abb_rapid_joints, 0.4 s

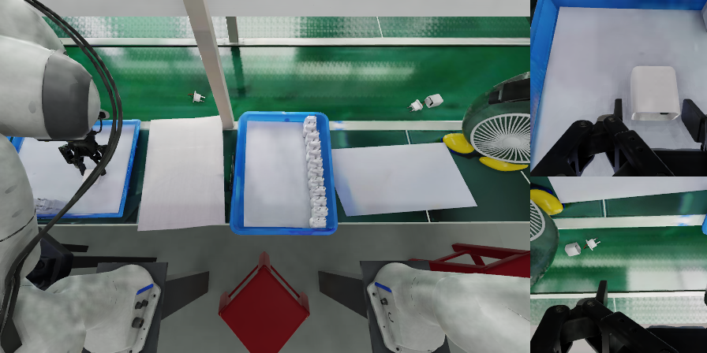R joints -5 -63 -7 -161 -3 127 -9, 347 -446 398, 48 0 -88, 2 100 2, 87. L joints -26 47 46 -117 -18 108 32, 360 570 18, -68 2 -74, 0 100 2, 58. Camera 84 1 725, 34 -1 -94, -1 -100 0
T_ROB_R: MoveAbsJ [-5.3,-63.2,-6.9,-161.3,-2.6,126.9,-8.6], vmax, fine, tool0;
T_ROB_R: g_MoveTo 87.4;
T_ROB_L: MoveAbsJ [-26.4,46.9,45.8,-116.7,-18.2,108.2,31.8], vmax, fine, tool0;
T_ROB_L: g_MoveTo 57.6;

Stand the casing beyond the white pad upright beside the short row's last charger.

T_ROB_L: MoveAbsJ [-25.3,48.1,45.6,-114.1,-17.9,104.3,32.3], vmax, fine, tool0;
T_ROB_L: g_MoveTo 57.4;
